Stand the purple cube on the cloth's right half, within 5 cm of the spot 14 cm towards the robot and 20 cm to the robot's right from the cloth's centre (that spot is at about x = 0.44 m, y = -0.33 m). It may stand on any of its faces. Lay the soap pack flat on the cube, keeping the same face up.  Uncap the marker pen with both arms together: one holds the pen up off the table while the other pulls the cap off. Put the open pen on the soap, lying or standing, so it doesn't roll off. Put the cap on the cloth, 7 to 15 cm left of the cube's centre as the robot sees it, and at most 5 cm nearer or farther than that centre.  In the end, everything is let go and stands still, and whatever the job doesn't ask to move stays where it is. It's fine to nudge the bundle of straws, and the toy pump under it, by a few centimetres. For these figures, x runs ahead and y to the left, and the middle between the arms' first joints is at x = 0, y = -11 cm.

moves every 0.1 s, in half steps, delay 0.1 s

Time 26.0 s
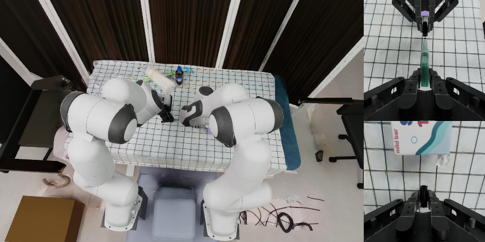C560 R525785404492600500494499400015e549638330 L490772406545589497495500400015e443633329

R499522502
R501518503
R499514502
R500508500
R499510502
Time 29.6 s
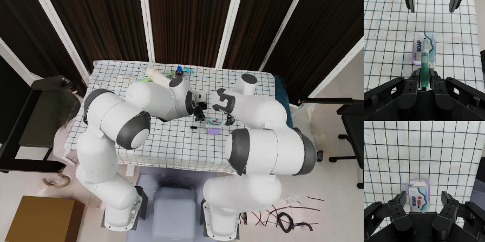C560 R568755398492600501494500400068e557628300 L536762403545589497495500400015e454637330

R562492488500500500505 L563506501
R536496494500498500505 L539506503
R529494496500498500505 L516514503
R529494496500500500505 L503522503
R538494494500500500505 L508524503
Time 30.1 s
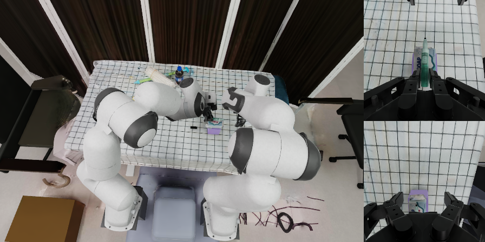C560 R579754396492600501494501400078e558628299 L546763403545589497495500400015e459640333

R529496496 L510518501
R516498497 L506510502
R515498499 L502508501
R520498497 L502508501
R518498498 L502510501
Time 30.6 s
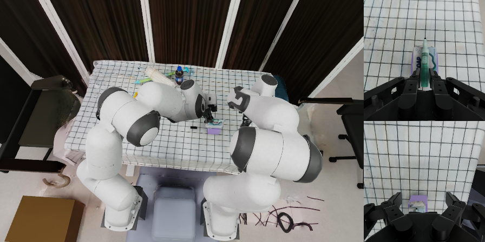C560 R586753395492600501494501400081e559628299 L547767403545589497495500400015e461641335

R513498498 L502508501
R513500498 L501508503
R516500497 L501506503
R509500499 L504506501
L504504501
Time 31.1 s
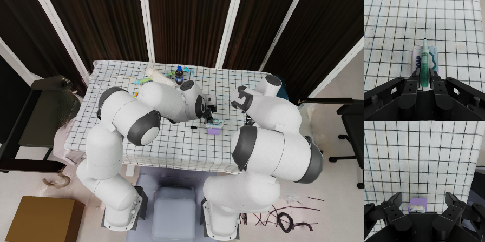C560 R589752395492600501494501400081e560628299 L547768403545589497495500400015e461642336

L504504501
L501504503
L502504501
L502504501
L502504501
L502504501
L502504501
L502502501
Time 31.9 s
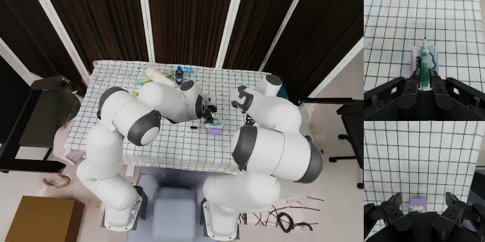C560 R589752395492600501495501400081e560628299 L547768403545589497495500400015e461642336

L502502501
hold
L502502501502498501540
L500502500502498501540
L500500500500500500540
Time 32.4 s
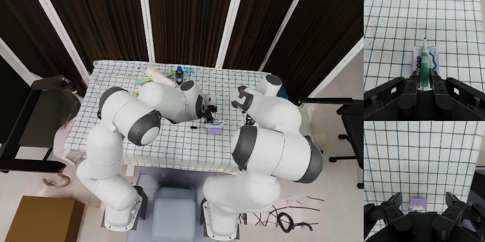C560 R589752395492600501495501400081e560628299 L547768403545589498495500400020e461642336

L498496499500500500540
L497470501500500500540
L494446500500500500540
L477428498499500502537
L461432497499500502528
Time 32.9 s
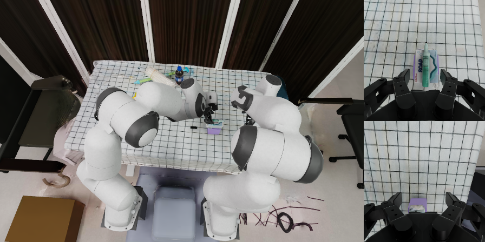C560 R589752395492600501495501400081e560628299 L547761404546589499495501400060e459640333

L455446497499500502520
L456452497497500501512
L458454500
L458454500
L460456499
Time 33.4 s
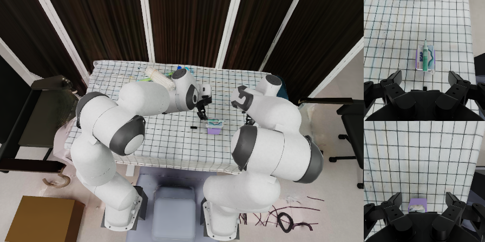C560 R589752395492600501495501400081e560628299 L537747404545589498495500400085e450633324

L463462495
L477478498
L490494499
hold
hold
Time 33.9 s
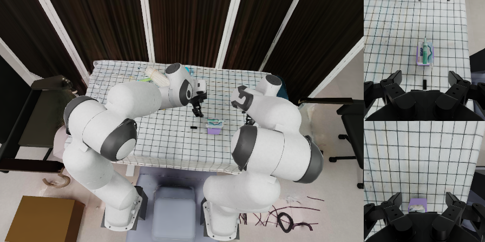C560 R589752395492600501495501400081e560628299 L532741404545589498495500400085e446631320

hold
hold
hold
hold
hold
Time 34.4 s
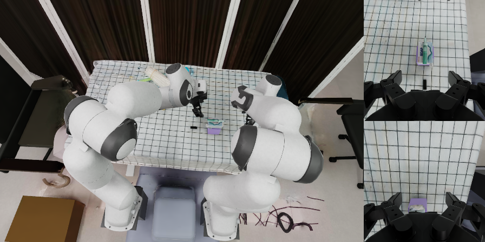C560 R589752395492600501495501400081e560628299 L532741404545589498496500400085e446631320

hold
hold
hold
hold
hold
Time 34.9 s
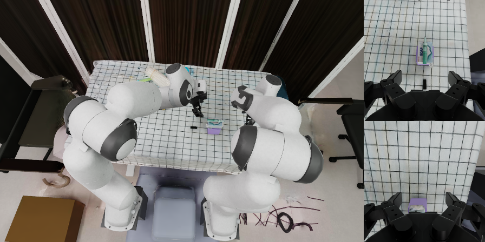C560 R589752395492600501495501400081e560628299 L531741404545589498495500400085e446631320

hold
hold
hold
hold
hold
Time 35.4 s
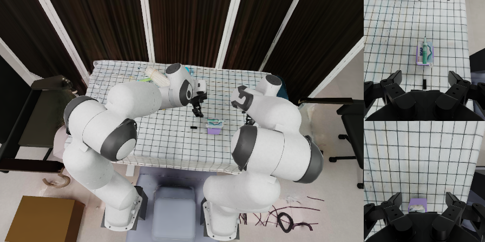C560 R589752395492600501495501400081e560628299 L531741404545589498495500400085e446631320

done
